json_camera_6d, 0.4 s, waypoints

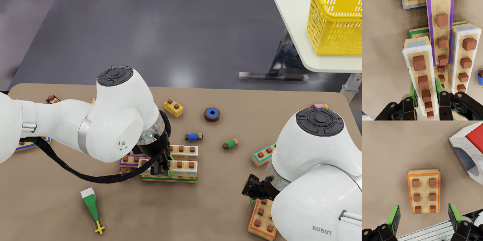R 215 216 728, 0 63 78, 91 32 -26, 83. L -34 126 812, 26 62 74, 4 -78 63, 32. Camera 778, 0 -62 -78
{"right": {"position": [0.215, 0.216, 0.728], "rotation": [0.416, -0.709, 0.569, 0.909, 0.322, -0.264], "gripper": 0.083}, "left": {"position": [-0.034, 0.126, 0.812], "rotation": [-0.965, 0.131, 0.228, 0.043, -0.776, 0.629], "gripper": 0.032}}

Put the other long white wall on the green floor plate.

{"right": {"position": [0.217, 0.217, 0.731], "rotation": [0.409, -0.712, 0.570, 0.913, 0.317, -0.258], "gripper": 0.084}, "left": {"position": [-0.034, 0.129, 0.815], "rotation": [-0.964, 0.131, 0.230, 0.044, -0.777, 0.628], "gripper": 0.000}}
